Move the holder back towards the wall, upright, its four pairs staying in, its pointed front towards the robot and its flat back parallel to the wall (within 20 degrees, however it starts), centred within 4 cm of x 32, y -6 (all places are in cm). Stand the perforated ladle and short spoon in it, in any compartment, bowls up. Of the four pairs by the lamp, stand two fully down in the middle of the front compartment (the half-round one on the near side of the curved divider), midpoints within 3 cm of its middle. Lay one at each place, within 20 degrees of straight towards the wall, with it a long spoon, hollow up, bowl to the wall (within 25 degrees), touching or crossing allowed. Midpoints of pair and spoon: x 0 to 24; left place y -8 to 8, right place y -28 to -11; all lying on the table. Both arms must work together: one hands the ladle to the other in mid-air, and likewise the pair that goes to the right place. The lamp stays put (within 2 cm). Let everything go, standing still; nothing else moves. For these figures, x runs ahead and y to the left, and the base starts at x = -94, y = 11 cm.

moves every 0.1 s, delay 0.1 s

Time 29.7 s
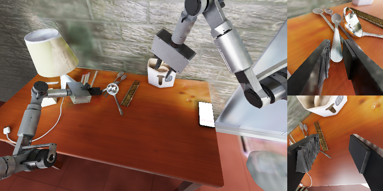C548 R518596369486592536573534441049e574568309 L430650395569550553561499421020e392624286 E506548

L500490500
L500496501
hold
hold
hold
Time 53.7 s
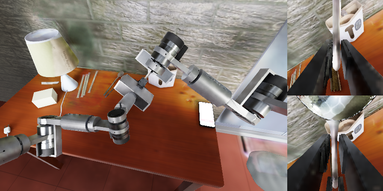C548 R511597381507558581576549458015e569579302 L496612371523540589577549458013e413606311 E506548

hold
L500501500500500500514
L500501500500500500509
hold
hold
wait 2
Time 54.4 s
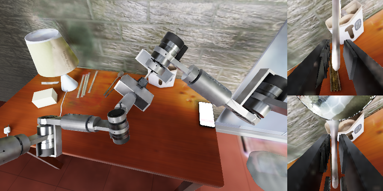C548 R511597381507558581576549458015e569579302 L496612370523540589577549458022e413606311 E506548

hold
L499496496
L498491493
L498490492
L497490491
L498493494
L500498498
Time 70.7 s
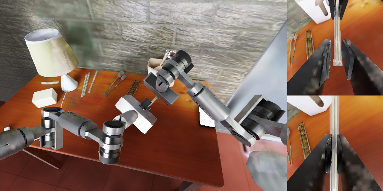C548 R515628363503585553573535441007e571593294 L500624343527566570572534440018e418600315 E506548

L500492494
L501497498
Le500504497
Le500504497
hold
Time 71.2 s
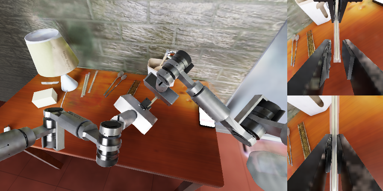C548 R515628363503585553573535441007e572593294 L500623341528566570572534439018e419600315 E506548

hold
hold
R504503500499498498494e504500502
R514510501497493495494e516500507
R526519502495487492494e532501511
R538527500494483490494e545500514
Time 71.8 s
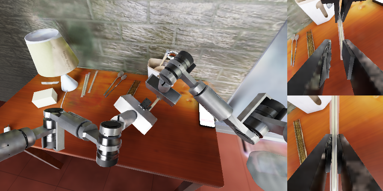C548 R523634362503587549584524451007e581593297 L500623341528566570572534439018e419600315 E506548

R547530496492481488494e552498513
R553531492490481487494e551495511
R550527489490483490494e548493507
R542521489491487492494e538493504
R527512493494493495494e522495502
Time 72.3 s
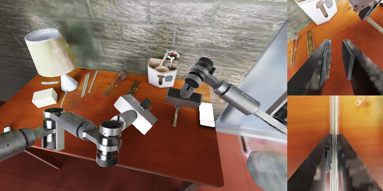C548 R546648358507593535597502476007e601591301 L500623341528566570572534439018e419600315 E506548

R511504498e508498501
R502501500
hold
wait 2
R500506500e500503498
R500518500e500507495
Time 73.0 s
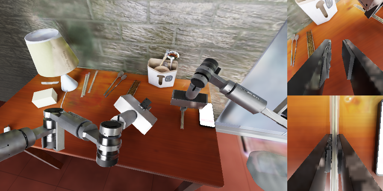C548 R548651357507594534598501478007e605591301 L500623341528566570572534439018e419600315 E506548

R501520499e500508495
R501510499e500504497
hold
hold
hold
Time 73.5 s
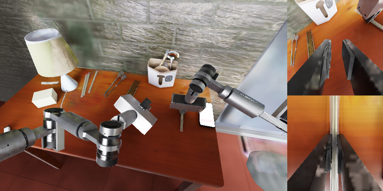C548 R548655357507594533598500478007e605593300 L500623341528566570572534439018e419600315 E506548

hold
R500500500500500500514
R500500500500500500512
hold
hold
hold
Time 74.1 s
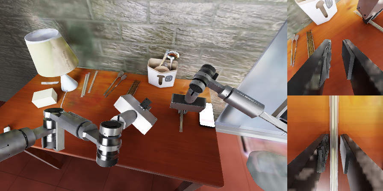C548 R548655357507594533598500478019e605592300 L500623341528566570572534439018e419600315 E506548

hold
R501494500
R501488500
R500487500
R500487500
R500490500
R500496501
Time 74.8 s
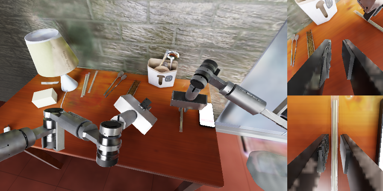C548 R548649357507594533598500479019e606590302 L500623341528566570572534439018e419600315 E506548

hold
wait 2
R502497501501500500500e504496502
R508488503503501500500e515485507
R517480503505502501500e528470512
R528476500505503501500e539457513
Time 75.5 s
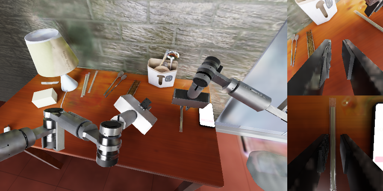C548 R553643357506592538597503476019e615579304 L500623341528566570572534439018e419600315 E506548

R541476494503506500500e544448510
R553480485500509499500e547444503
R558485477498511498500e546446496
R556489474497512499500e540452490
R547492475496511499500e532463488
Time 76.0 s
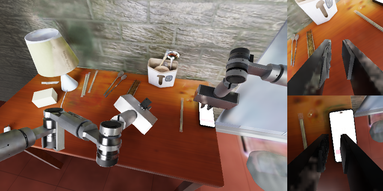C548 R580635345514593533591501458019e634557305 L500623341528566570572534439018e419600315 E506548

R530495483497508499500e519479491
R511498494499503500500e508492496
hold
hold
hold
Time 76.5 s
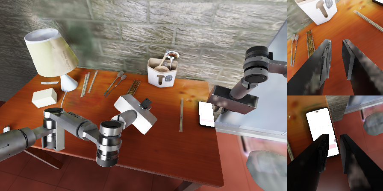C548 R585634342516594531589500454019e640550302 L500623341528566570572534439018e418600315 E506548

hold
L498504505499500501500e497500501
L491514521497499504500e489499504
L481526540493497507500e480498507
L470534556489495507500e473497509
L459538567486494505500e466495510
L449537572484493501500e462494510
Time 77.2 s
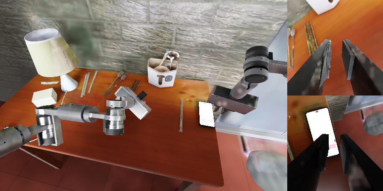C548 R585634342516594531589500454019e640550302 L486639368517581556572529437018e406598319 E506548

L441532572484491496500e460493508
L438523569487490492500e461492506
L439515563491490489500e464491504
L445507553494490488500e469492502
L455502540496492490500e478494501
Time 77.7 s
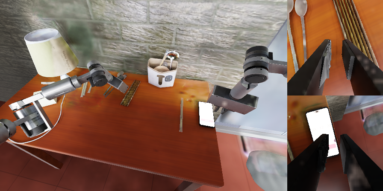C548 R585634342516594531589500454019e640550302 L459649400523587543583505445018e390595322 E506548

L473499524498495494500e487496500
L490499509500497498500e496498500
hold
hold
hold
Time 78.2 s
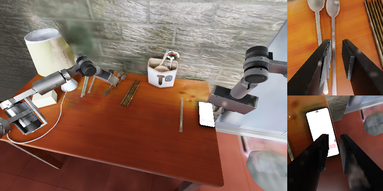C548 R585634342516594531589500454019e640550302 L451649407525586543586500449018e386593322 E506548

hold
L502508504e505501501
L504521513e513502502
L503524513e515502502
L502511505e508501501
L500503500
hold
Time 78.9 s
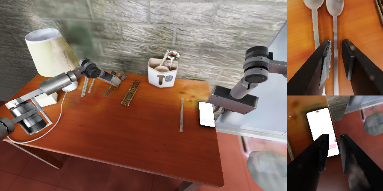C548 R585634342516594531589500454019e640550302 L453654411526586544586500449018e389594322 E506548

hold
hold
L500501500500499500482
L500500500500499500482
hold
hold
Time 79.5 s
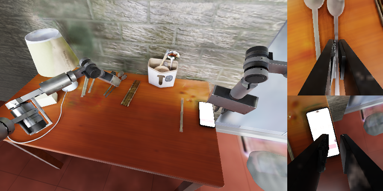C548 R585634342516594531589500454019e640550302 L453654411525586544586500450005e389594322 E506548

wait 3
L501495500
L501489500
L501486501
L501485501
L500489501
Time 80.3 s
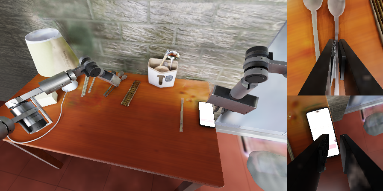C548 R585634342516594531589500454019e640550302 L453650410525587543586501449005e389593323 E506548

L501496501
hold
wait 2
L507496497e503498502
L524489488498500499496e509493506
L543481476496501499496e517487511
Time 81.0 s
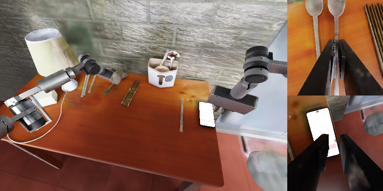C548 R585634342516594531589500454019e640550302 L459646406525588541587499450005e392589325 E506548

L554474465496500501496e523483513
L555472457496500502496e526479514
L549473453497500504496e526477513
L538477453499499506496e526476511
L528482459500499506496e522478509
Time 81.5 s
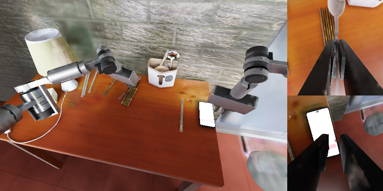C548 R585634342516594531589500454019e640550302 L483633382518591536588501453005e403580331 E506548

L517488469501498505496e517482506
L508493482501499503496e510489503
L503497494e504496501
hold
hold
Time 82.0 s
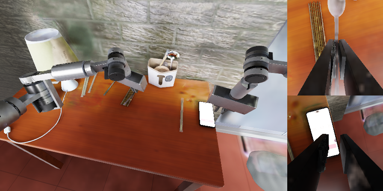C548 R585634342516594531589500454019e640550302 L487630375514592537589505454005e410574332 E506548

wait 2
L508504497e507500500
L529515487499499499496e524498498
L552526475499498499496e544495494
L565532467500497499496e559492488
L569530465502496498496e565490481
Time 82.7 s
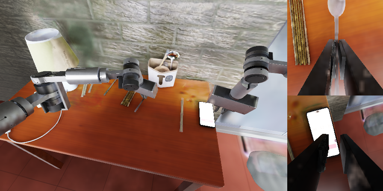C548 R585634342516594531589500454019e640550302 L506641366514592537591503458005e424572329 E506548

L566524468505496497496e563489475
L559515474507497496496e556489472
L545508481507498497496e543491475
L528503489505499498496e526494483
L510500496e509498494
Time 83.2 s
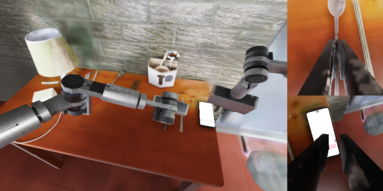C548 R585634342516594531589500454019e640550302 L534648352518587546593500463005e449568318 E506548

hold
hold
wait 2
L501506500e500504499
L500518500e501510495
L499520500e501511495
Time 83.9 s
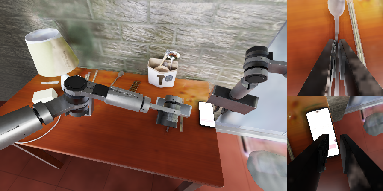C548 R585634342516594531589500454019e640550302 L534651353518586547593500464005e451569316 E506548

L499511499e500506498
L500503499
hold
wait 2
L500500500500500500517
L500500500500500500517
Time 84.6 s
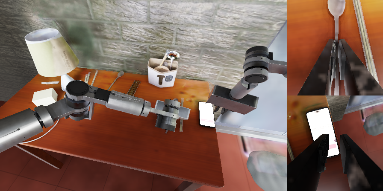C548 R585634342516594531589500454019e640550302 L534654353518586547593500464017e451571315 E506548

hold
hold
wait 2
L500494500
L500488500
L501487500
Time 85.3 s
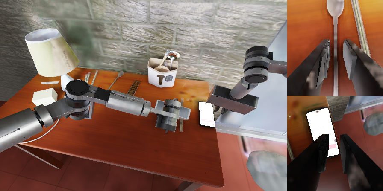C548 R585634342516594531589500454019e640550302 L534652352518586547593501463022e451570315 E506548

L501487501
L501490500
L501496500
hold
hold
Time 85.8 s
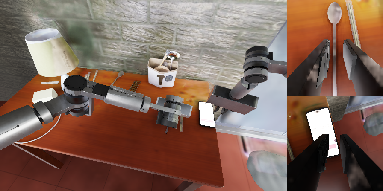C548 R585634342516594531589500454019e640550302 L534648353518586547593500464022e449566318 E506548

hold
L496500504e496499504
L486501516500502502500e489495511
L472502532499504504500e480489519
L457503546499504505500e470484525
L443502555499503505500e461480528
L430501558498503506500e453477528
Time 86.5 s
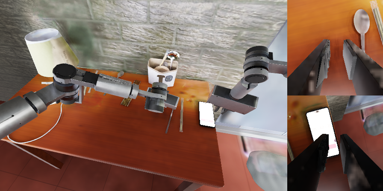C548 R585634342516594531589500454019e640550302 L517649371515588544590506457022e437560326 E506548

L419500557496503506500e447475526
L411500552495501503500e441473522
L408499545496499501500e438473516
L408498535495498501500e439475510
L414498525495498499500e443479504
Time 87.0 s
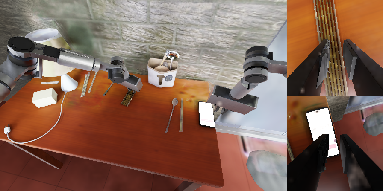C548 R585634342516594531589500454019e640550302 L471649396511593535588507453022e408548337 E506548

L424498517496497497500e448482499
L437499510497496497500e457486496
L454499506498496497500e468491496
L474500502e482495497
L490500501e493498499
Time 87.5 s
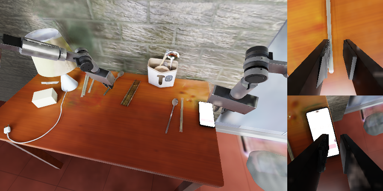C548 R585634342516594531589500454019e640550302 L441649402514594531591500458022e388541337 E506548

hold
hold
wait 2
L502508503e505506502
L504521509500499500500e515516504
L504523509e516517503
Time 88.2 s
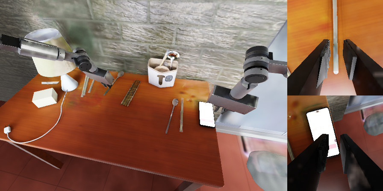C548 R585634342516594531589500454019e640550302 L442653405514594532591500459022e388542337 E506548

L502512503e508509502
L501503500
L500501499
hold
hold
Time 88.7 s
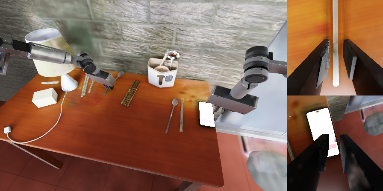C548 R585634342516594531589500454019e640550302 L442655405514594532591500459022e391545337 E506548

hold
L500501500500499500479
L500501500500499500479
L500500500500500500494
L500500500500500500494
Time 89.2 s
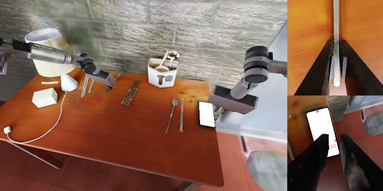C548 R585634342516594531589500454019e640550302 L442655406514594532591500459007e391545337 E506548

L500501500500500500494
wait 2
L500494500
L500488500
L500486500
L500486501
L501491501
L501497500
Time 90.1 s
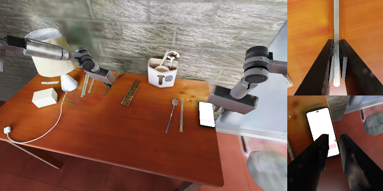C548 R585634342516594531589500454019e640550302 L443649405514594531591500459007e390542337 E506548

hold
hold
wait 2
L502500499e501500500
L509500495499499500494e505499501
L518500490e510498501
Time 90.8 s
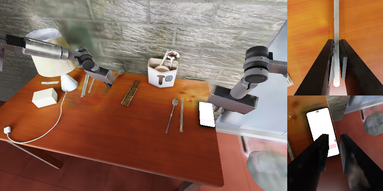C548 R585634342516594531589500454019e640550302 L444649403513594531592500460007e392541337 E506548

L526500485499499499494e514496502
L532500480498499499494e519495502
L537500476498499499494e523494501
L539500472499498500494e526492500
L539499468499498500494e528492499
